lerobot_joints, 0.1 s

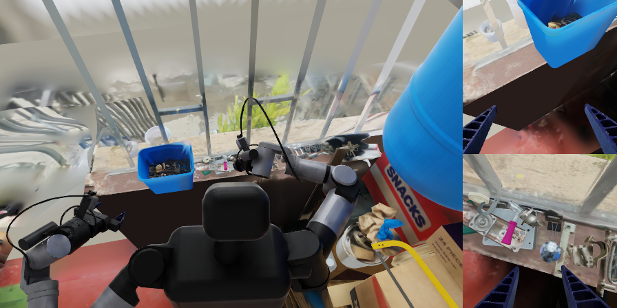R joints -78 -57 61 -112 -60 69 -37, 476 -80 97, 53 25 -81, 40 -92 -3, 49. L joints 66 50 70 -130 124 52 137, 242 421 192, 75 -29 -59, -38 -92 -4, 103. Camera -182 -5 1155, 56 -2 -83, -4 -100 0
{"right_j1.pos": -78.0, "right_j2.pos": -57.4, "right_j3.pos": 61.2, "right_j4.pos": -111.8, "right_j5.pos": -60.4, "right_j6.pos": 68.9, "right_j7.pos": -36.6, "right_grip.pos": 48, "left_j1.pos": 66.3, "left_j2.pos": 49.9, "left_j3.pos": 70.0, "left_j4.pos": -130.3, "left_j5.pos": 124.5, "left_j6.pos": 51.9, "left_j7.pos": 137.4, "left_grip.pos": 100}

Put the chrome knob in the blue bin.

{"right_j1.pos": -75.3, "right_j2.pos": -59.5, "right_j3.pos": 62.5, "right_j4.pos": -113.5, "right_j5.pos": -57.8, "right_j6.pos": 67.1, "right_j7.pos": -37.4, "right_grip.pos": 49, "left_j1.pos": 66.3, "left_j2.pos": 49.9, "left_j3.pos": 70.0, "left_j4.pos": -130.3, "left_j5.pos": 124.5, "left_j6.pos": 51.9, "left_j7.pos": 137.4, "left_grip.pos": 100}
